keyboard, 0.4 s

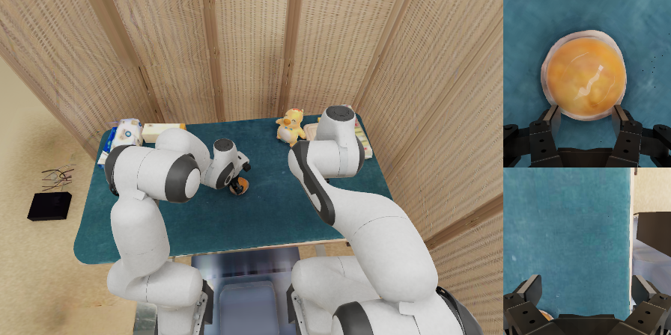R 212 842 485, 0 100 1, 4 1 -100, 85. L -101 1126 601, 3 100 0, 67 -2 -74, 50. Camera 1160, -1 85 53, 100 1 0

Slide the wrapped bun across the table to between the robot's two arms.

L> d2 r12 w3 z3
